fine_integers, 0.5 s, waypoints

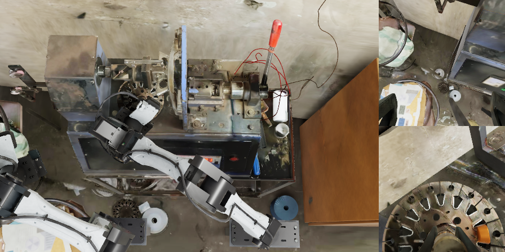R 381 144 94, 86 -21 -47, -42 -82 -39, 16. L 169 419 282, 53 18 -83, 34 -94 2, 84. Camera 6 -4 1342, 24 0 -97, 2 -100 0
38084,14411,9365,-24404,8955,-15522,1635,16912,41906,28243,-28801,-5099,-8838,8354

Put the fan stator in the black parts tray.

37760,13961,13723,-24020,9223,-15668,0,16923,41906,28254,-28801,-5098,-8844,8422
